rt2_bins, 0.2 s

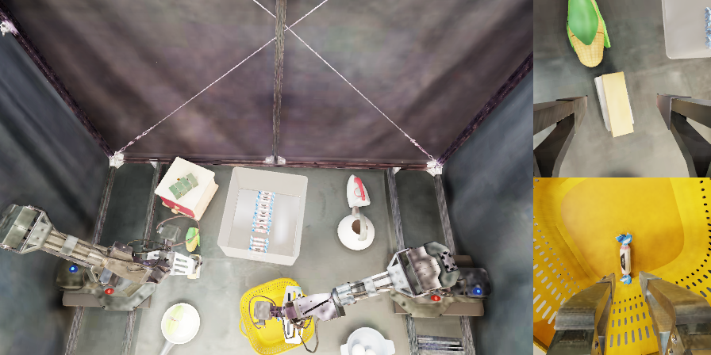R -112 -53 45, -1 11 -99, 100 -2 -1, 24. L 44 263 86, 36 -32 -87, -21 -94 26, 62. Camera -220 12 1243, 43 1 -90, 2 -100 0

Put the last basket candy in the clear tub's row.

0 128 129 118 128 128 130 156 128 128 128 128 128 128 2
